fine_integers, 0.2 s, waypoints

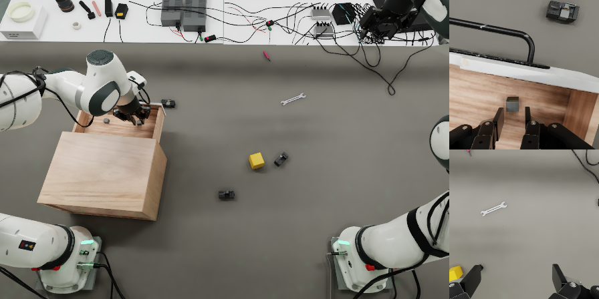R 611 -509 429, -3 3 -100, 4 -100 -3, 89. L 453 310 154, -2 -1 -100, 11 -99 1, 30. Camera -54 -17 1074, 39 -1 -92, 0 -100 1
61114,-50872,42942,-31085,-673,482,8900,45286,31046,15362,31294,1720,-294,3044

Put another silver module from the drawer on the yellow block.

61114,-50871,42946,-31085,-674,481,8900,45452,31374,14668,31319,1767,-40,3090
